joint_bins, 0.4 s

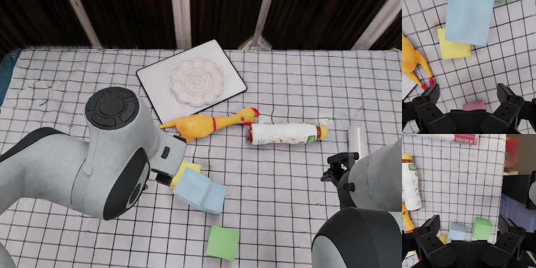R joints 1 -41 1 -153 0 112 44, 332 -238 327, 1 0 -100, -100 -4 -1, 85. L joints -8 -7 -10 -147 -2 141 46, 426 110 182, 2 -1 -100, -95 30 -2, 85. Camera 250 -5 857, 36 0 -93, 3 -100 1

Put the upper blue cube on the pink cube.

128 128 128 128 128 128 128 255 113 138 112 138 128 128 121 255
